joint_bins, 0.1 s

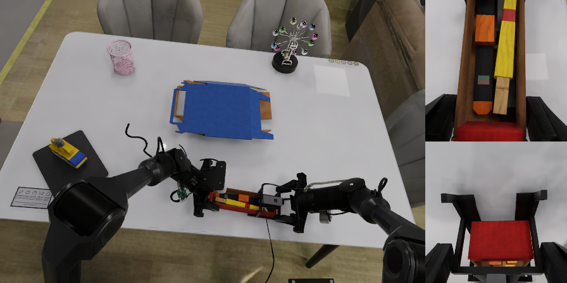R joints -10 96 -42 51 47 57, 272 -203 46, 13 58 -80, -99 17 -3, 69. L joints -33 120 -72 -49 45 98, 291 -23 28, -5 -58 -81, -99 12 -2, 54. Camera 6 47 814, 51 -6 -86, 3 -100 9

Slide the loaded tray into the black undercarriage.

128 128 128 128 128 128 185 126 129 127 128 128 126 142
